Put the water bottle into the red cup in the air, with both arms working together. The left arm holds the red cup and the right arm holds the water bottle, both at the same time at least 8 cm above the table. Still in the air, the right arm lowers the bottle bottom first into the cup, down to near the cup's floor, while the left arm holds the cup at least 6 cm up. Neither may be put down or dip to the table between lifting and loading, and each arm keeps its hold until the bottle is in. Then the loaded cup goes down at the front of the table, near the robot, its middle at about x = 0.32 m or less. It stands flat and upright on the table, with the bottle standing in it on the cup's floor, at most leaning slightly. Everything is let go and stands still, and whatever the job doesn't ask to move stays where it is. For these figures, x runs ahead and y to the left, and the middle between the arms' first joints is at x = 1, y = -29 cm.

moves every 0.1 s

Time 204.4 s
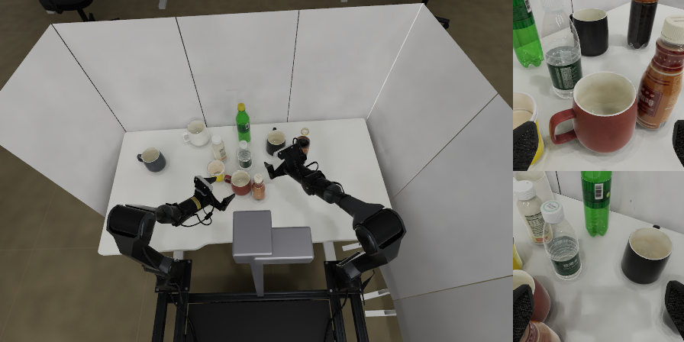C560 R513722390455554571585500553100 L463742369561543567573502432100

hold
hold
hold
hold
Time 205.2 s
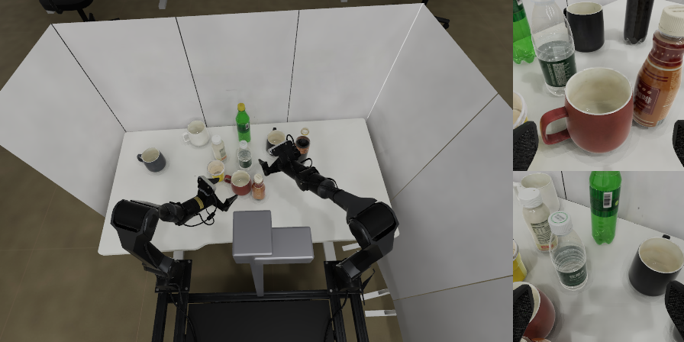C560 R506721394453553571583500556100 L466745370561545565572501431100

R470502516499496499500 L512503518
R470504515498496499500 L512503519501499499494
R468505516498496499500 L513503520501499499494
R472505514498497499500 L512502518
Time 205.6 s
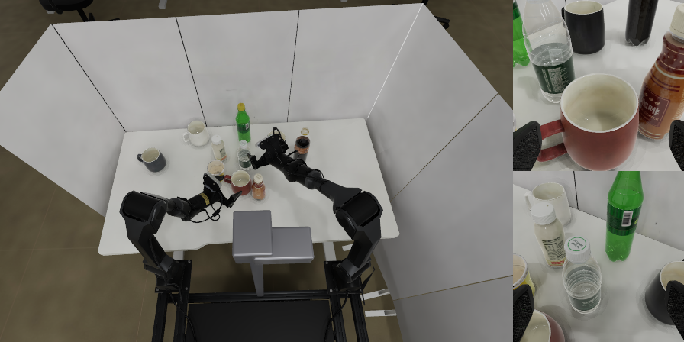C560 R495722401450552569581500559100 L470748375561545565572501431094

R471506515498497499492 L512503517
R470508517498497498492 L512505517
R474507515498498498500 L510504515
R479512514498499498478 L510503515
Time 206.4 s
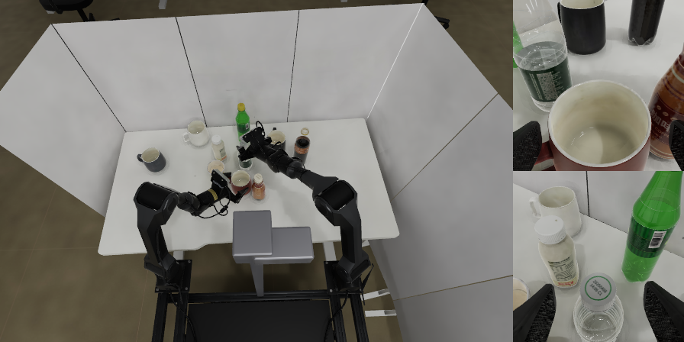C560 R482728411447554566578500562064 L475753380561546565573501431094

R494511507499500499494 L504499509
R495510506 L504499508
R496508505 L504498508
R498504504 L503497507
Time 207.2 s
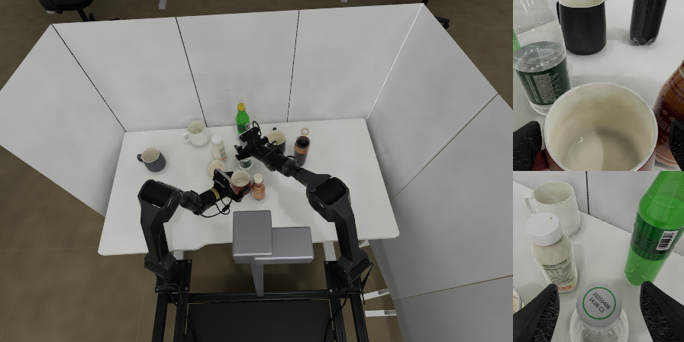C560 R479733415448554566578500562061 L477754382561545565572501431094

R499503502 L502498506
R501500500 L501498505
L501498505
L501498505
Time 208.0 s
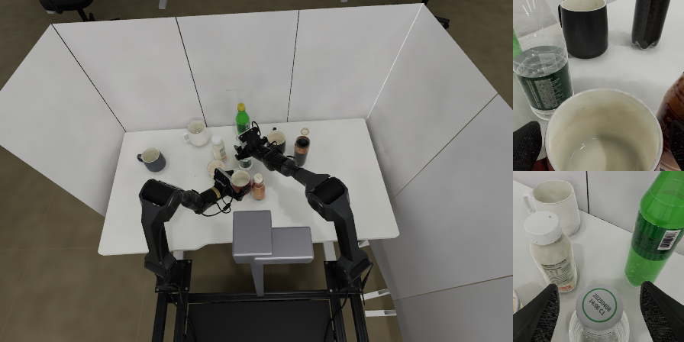C560 R479733415448554566578500562061 L477754384561544566573501432094

hold
hold
hold
hold
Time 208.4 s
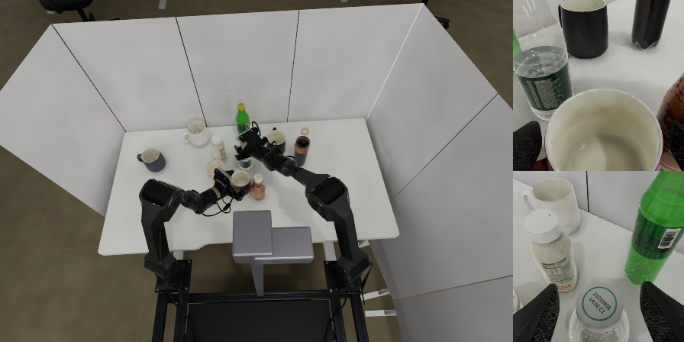C560 R479733415448555565578500562061 L477754384561544566573501432094

hold
hold
hold
hold
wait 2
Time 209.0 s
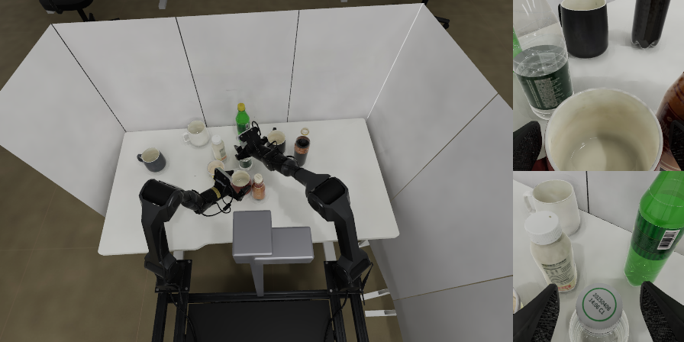C560 R479733415448555565578500562061 L477754384561544566573501432094

R500500500500500500460 L500499501500500500460
R500500500500500500460 L500500500500500500460
R500500500500500500460 L500500500500500500460
R500500500500500500471 L500499500500500500460
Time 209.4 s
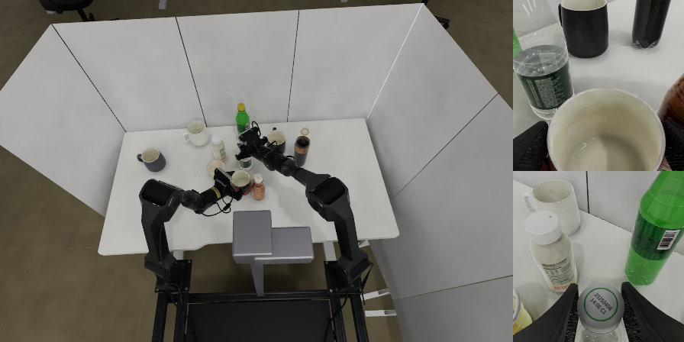C560 R479733415448555565578500562031 L477754384561544566573501432082

R500500500500500500471 L500499500500500500460
R500500500500500500471
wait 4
R500487499 L499494498
R500473499 L497489496
R500459499 L497484494501499500490
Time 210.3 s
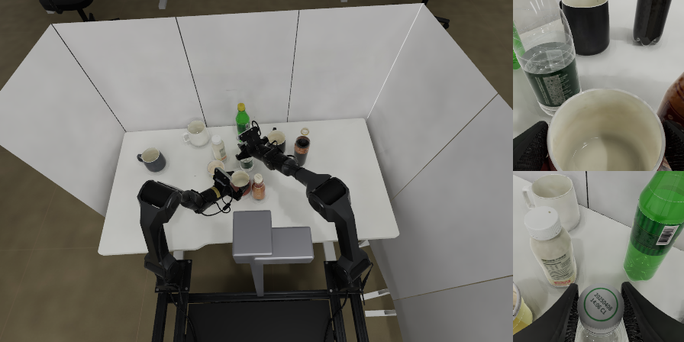C560 R480733414450559564578500562031 L476754383559547565573502432082

R498446501 L497479492
R496434503505499504490 L499474493503499497490
R495442504506499505490 L501476497503499496490
R495443502506499505490 L501476497503498496490
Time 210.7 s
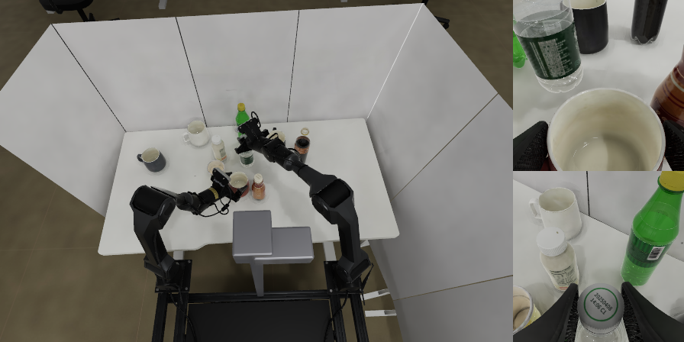C560 R480721414450559563578500562031 L475750380558549565574502432082

R495443500505499504490 L500475496503498496490
R496438499504499503490 L499473494503498496490
R496446499505499504490 L500476497504499496490
R495445495505499504490 L501476496504499496490
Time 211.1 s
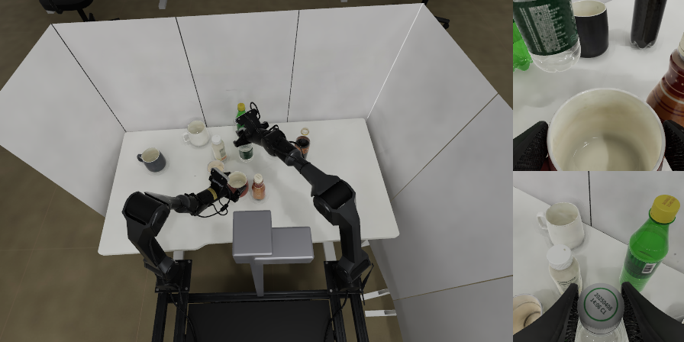C560 R479710414449560562578500563031 L474746378557549566575503434082

R494444490505498504490 L501475495503499496490
R494440486505498504490 L500473493503498496490
R495448490505498504490 L500477496503498496490
R495449485506498505490 L500478495503498496490
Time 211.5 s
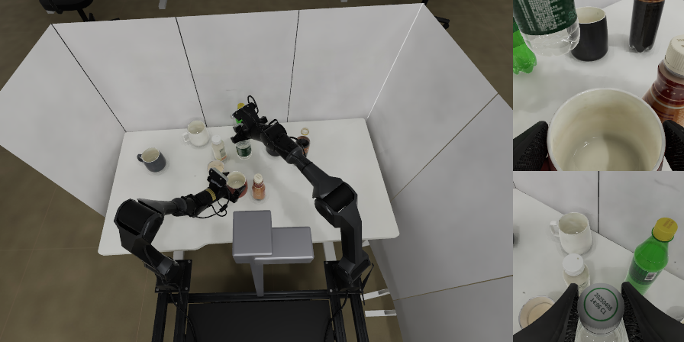C560 R478699410448560561576500565031 L474741376556549567576503435082

R495450480505497504490 L500477493503499496490
R494447474505496504490 L500474491504499496490
R495454481505497504490 L501478494504499495490
R496454479505496505490 L501478494504499495490
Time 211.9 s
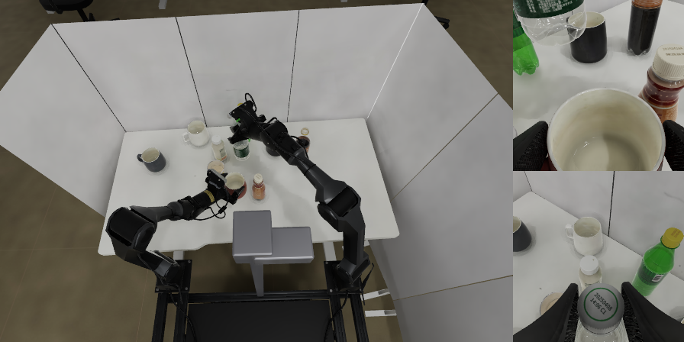C560 R476690403445560559573501568031 L473738373555549568576503436082

R496455475505496504490 L501477493504499496490
R495453469505495504490 L501475490504498496490
R495458476505496505490 L501479493504499496490
R494459474505495505490 L501480493504499497490
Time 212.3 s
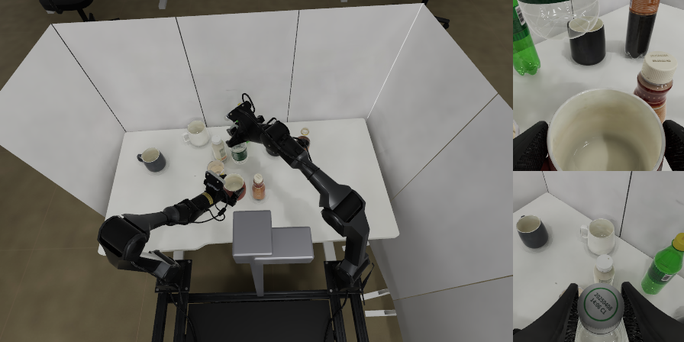C560 R475682394442560556570501572031 L472734369554548569578502437082

R494460471505495505490 L500479491504499497490
R495459465505494504490 L501477489504499497490
R495463473505495505490 L501480493504499496490
R495470471504495505490 L501482495504499497490
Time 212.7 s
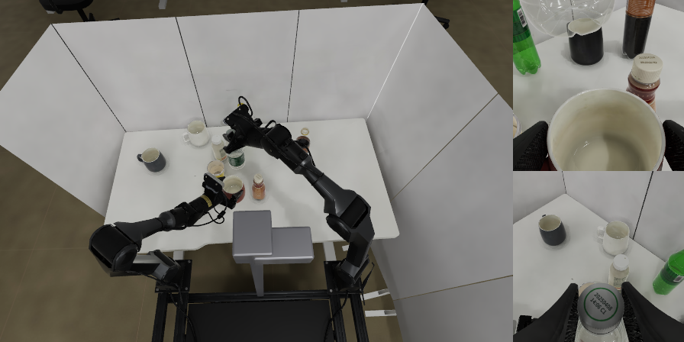C560 R473676384438559552565501576031 L472731365554549569578502438082

R495477470504494505490 L501483496504499497490
R496482469504494504490 L501483496504500497490
R494483471504494504490 L501484497504500496490
R495482481504496505490 L502485499505500496490
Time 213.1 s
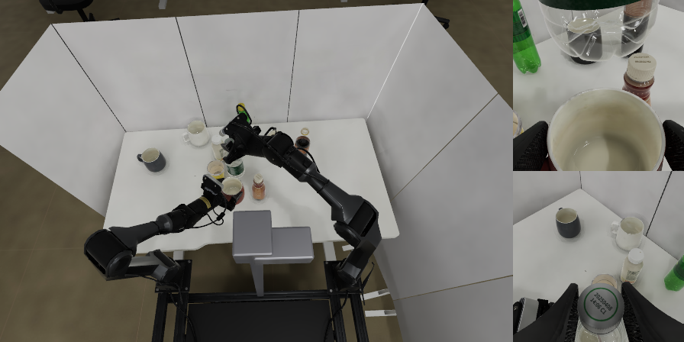C560 R472675374436560548560501580031 L472730363553549569578502438082

R495484487505497506490 L502486501505500496490
R496486490505498506490 L502486503505499497490
R495486490505498506490 L502486503505499497490
R495486491505498506490 L503487504505500497490
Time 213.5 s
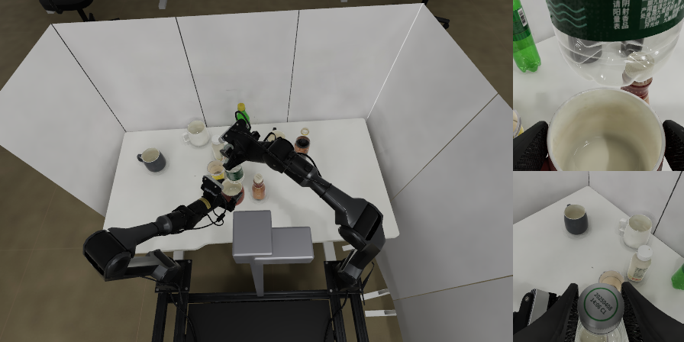C560 R471677370435560546558501582031 L472730363553549569579502438082

R496485492504498506490 L503486504505500496490
R496484494505499506490 L503488504504500496490
R496484494505499506490 L502490504503500497490
R496484494505499506490 L501493503
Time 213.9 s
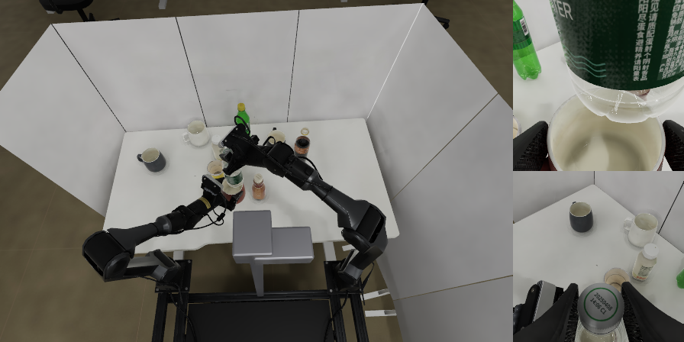C560 R471678367434560544556501583031 L472727363555546570578502438082

R497483497505499506490 L500496502
R498482500505500506490 L500497502
R498481502505500506490 L500498502
R497481502504500506490 L500498501
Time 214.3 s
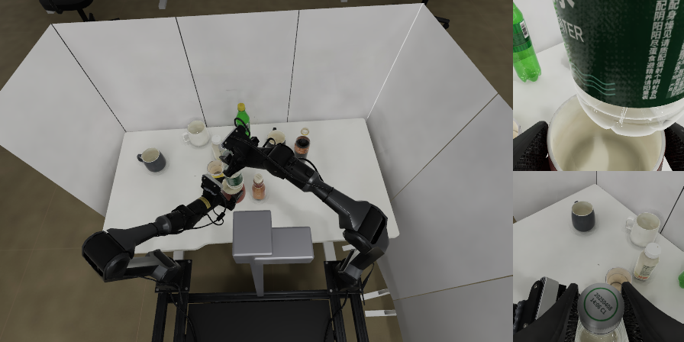C560 R471678366433560544555501583031 L472727363555545570578502438082

R497481502504500506490
R497481502504500506490
R498482502504500505490
R499485502503500504490
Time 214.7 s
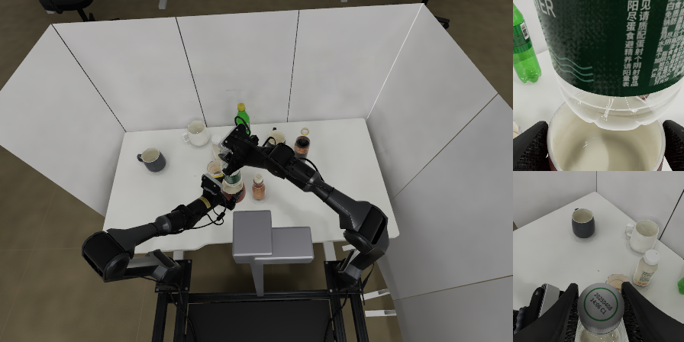C560 R470675367431557545555500583031 L472726363555545570578502438082

R499490501502500503490
R500496500
hold
hold
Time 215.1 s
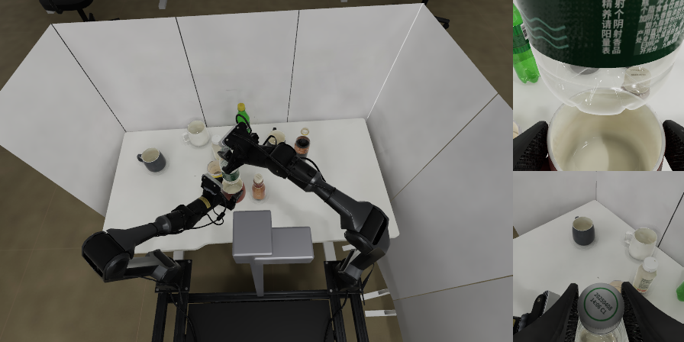C560 R470673367430554546555500583031 L472726363555545571578502438082

R500502500
R500503500
R500502500
R500502500
R500502500
R500502500
hold
R500502500
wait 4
R499506499
R498511497
R499519497
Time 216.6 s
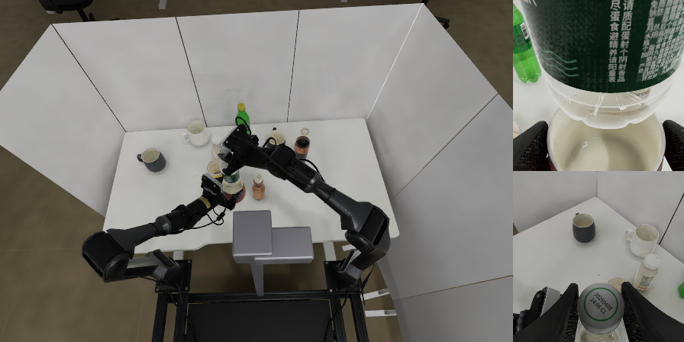C560 R470676366430555546555500583031 L472726363555545570578502438082

R499523498
R499525499
R499526501
R499529501
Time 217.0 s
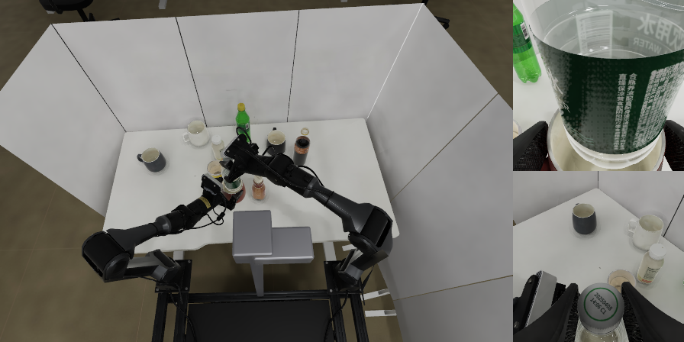C560 R470686366431556545555500584031 L472726363555545570578502438082

R500529501
R500524501
R500520501
R500516501
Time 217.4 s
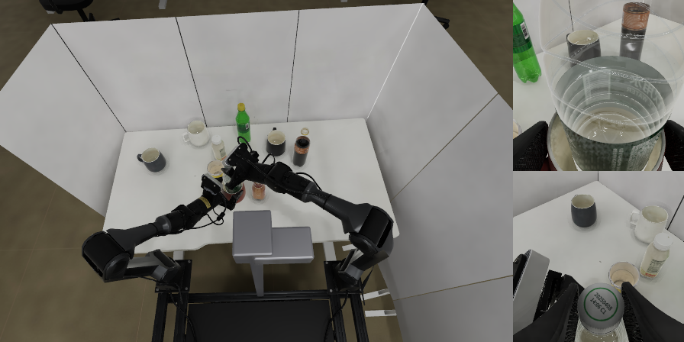C560 R470695365431556545555500584031 L472727363555545570578502438082

R500513501
R500511501
R500509501
R500508502
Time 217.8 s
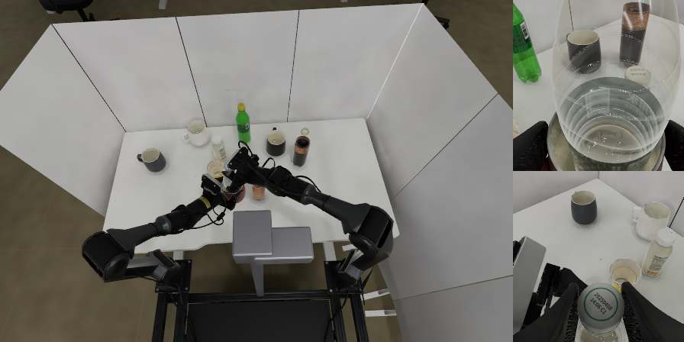C560 R470699365430555546555500584031 L472727363555545570578502438082

R500505502
R500506502
R500507502
R500509502
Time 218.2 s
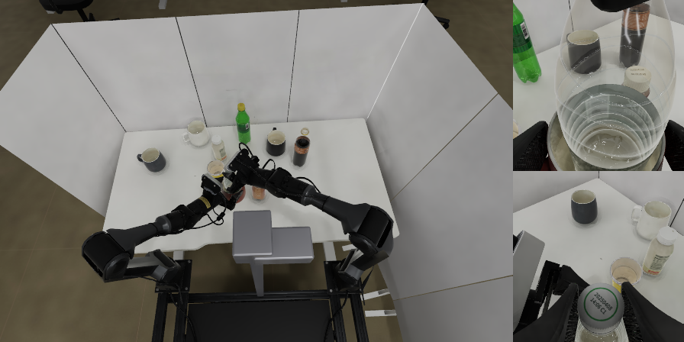C560 R470701365430555546555500584031 L472727363555545570578502438082

R500507502
R500505502
R500503503
R500503503
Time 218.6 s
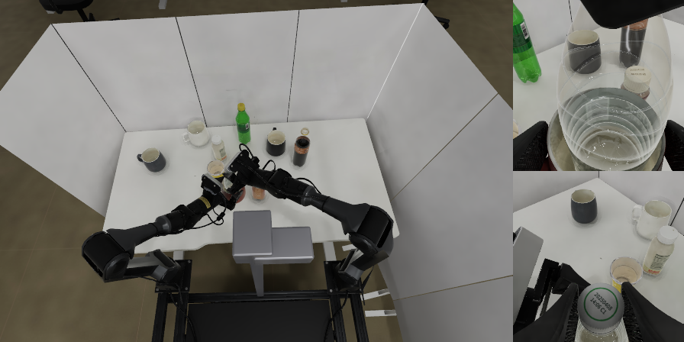C560 R470702365430554546555500584031 L472727363555545570578502438082

R500502502
R499502501
R499502501
R499502501
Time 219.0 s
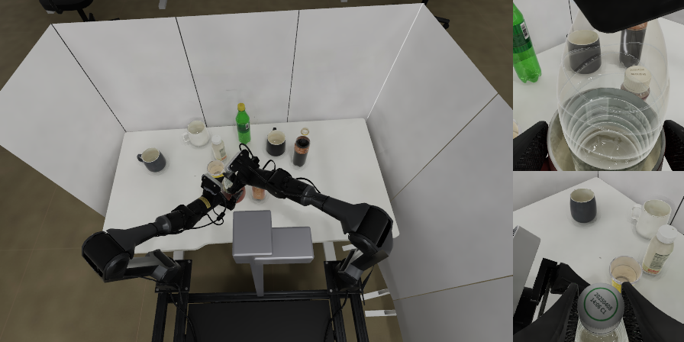C560 R470702365430555546555500584031 L472726363555545570578502438082

hold
hold
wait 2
R500499500500500500518
R500499500500500500518
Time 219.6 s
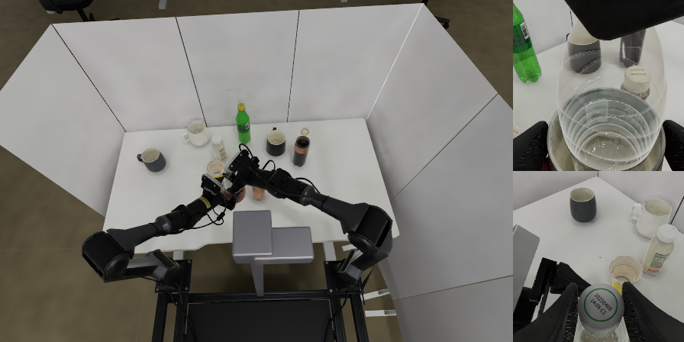C560 R470702366429554546555500584039 L472727363555546570578502438082

R500499500500500500515
R502504498 L501498501
R503507498498500497500 L502496502
R503507498498500497500 L502496502
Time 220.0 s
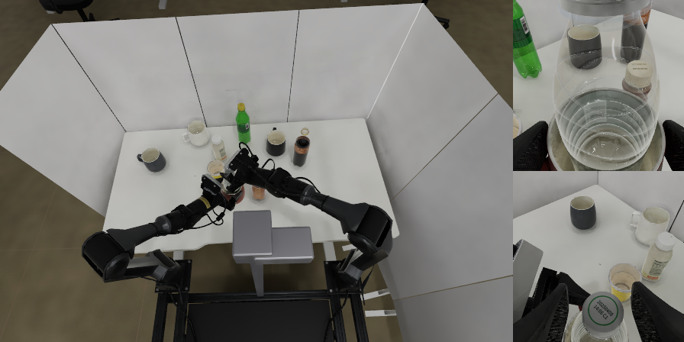C560 R469700366429552547555500584047 L472728363554547570578502438082

R502507498498500497500 L501496502
R505503496 L501501501
R508499494 L501505501
R513493491 L500514500
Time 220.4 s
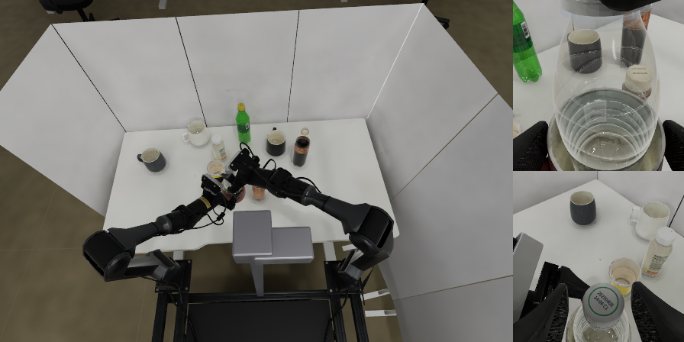C560 R471700365430554546555501583047 L472728364555545571578502438082

R517490488 L500522500
R520492486500500499508 L500533500
R520494486500500499508 L499540500
R518497488500500499505 L499538499501499500490
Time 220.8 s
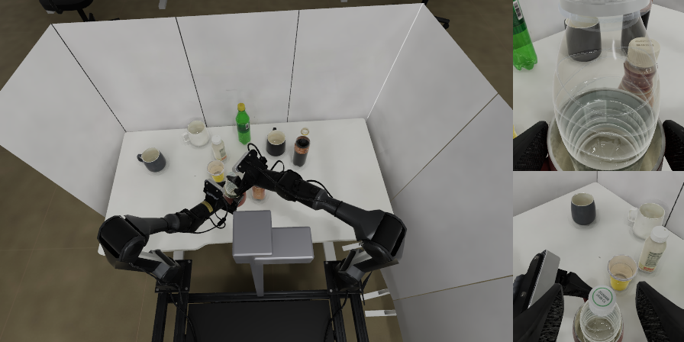C560 R477696361429553547555501583054 L472738364554546570579502438082

R521498486500500499513 L499538499
R525498483500500498513 L499539499
R520499487499500498507 L500528499
R521499486499500498513 L499519498
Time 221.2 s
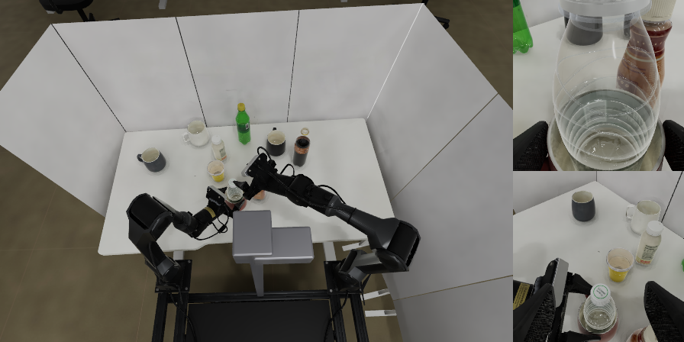C560 R483693357429553547556500583070 L472749364554545571579502439082

R523500485499500499513 L498514498
R519501487499500499507 L498511498
R517501488499500499514 L497510497
R516501489499500499513 L497508497
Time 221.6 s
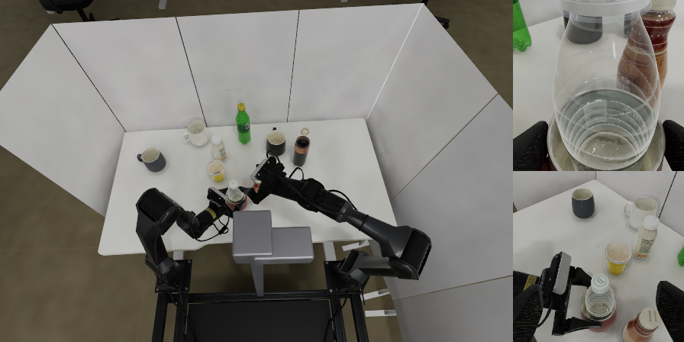C560 R489692353429553547556500583089 L473752364555543572579502439082

R516502489499500499506 L497507496
R514502490 L496507496
R509503493 L496506496
R508504494499500498508 L496506496
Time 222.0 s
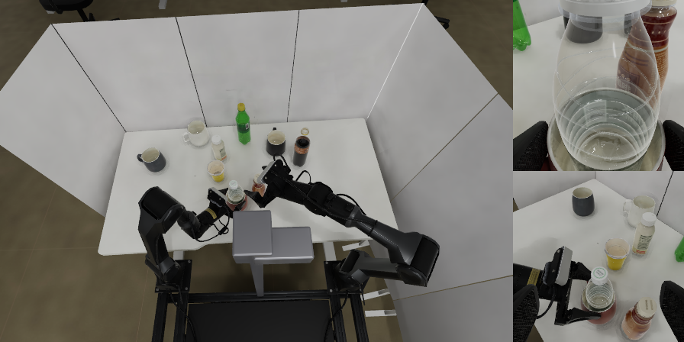C560 R493690350429553547556500583093 L473753364555543572579502439082

R507504495499500498508 L496506496
R508504494499500499505 L496506496
R508503494 L496506496
R508503494 L496506496
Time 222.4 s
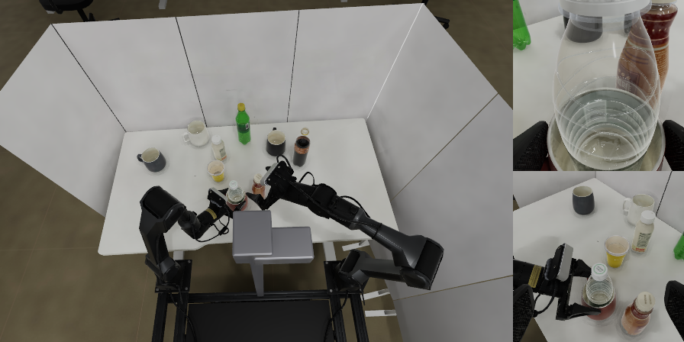C560 R496690348429553547556500583099 L473753364555543572579502439082

R506504496 L496505496498499502518
R504505497 L496505496498499502518
R502505498 L496505496498500502515
R501505499 L495513493495500504500
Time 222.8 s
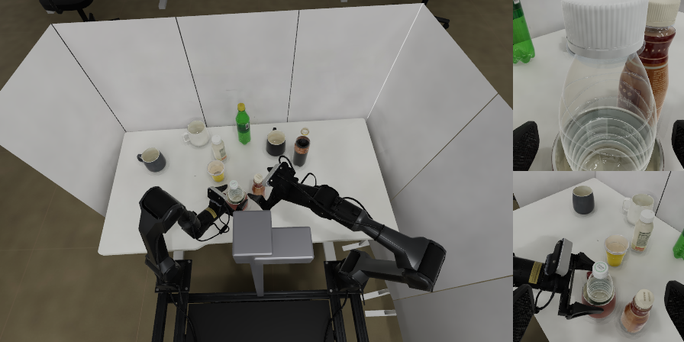C560 R497690348429552548556500583099 L474750366556538574580502439099

R501505499 L494517492494500505500
R501505499 L495516492494500505500
R501504499 L495513493495500504500
R500502500 L496510495496500503500
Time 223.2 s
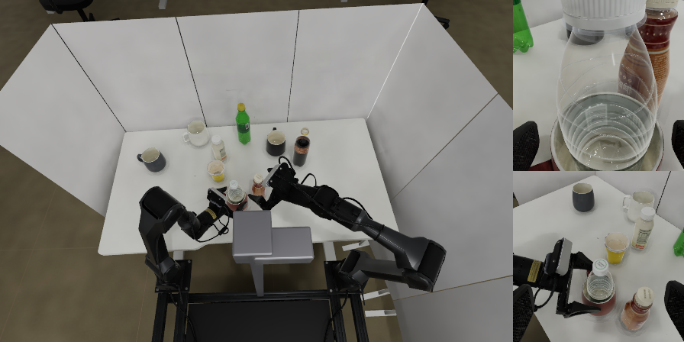C560 R497691348430553547556500583099 L473753364554543572579502439099

L498506497
L499502499
hold
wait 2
L497495495
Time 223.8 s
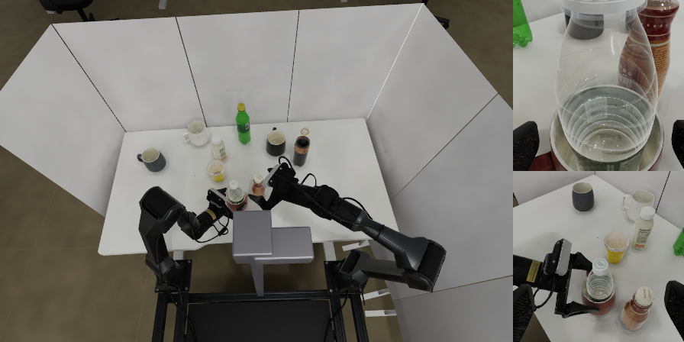C560 R497691348430554547556500583099 L472754364554544572579502439099

L493491491
L486481482
L481474476
L476470469
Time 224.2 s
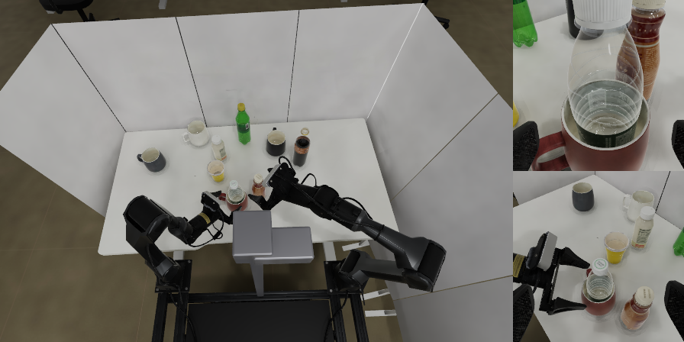C560 R497691348430554547556500583099 L467748357554545572579502439099

L473470466
L475474469
L479479473
L488488483
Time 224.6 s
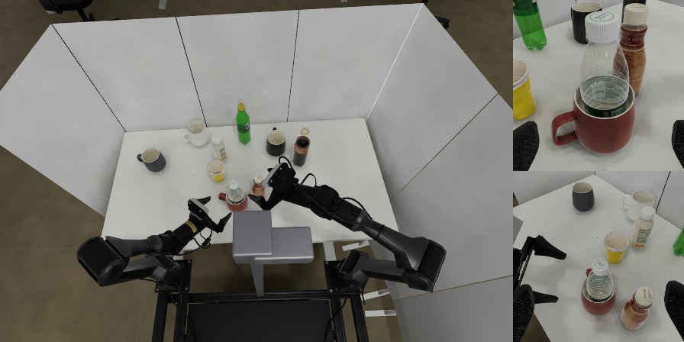C560 R497691348430554547556500583099 L459739347554544572579502439099

L494495492
L498498498
L500496500
L500496500
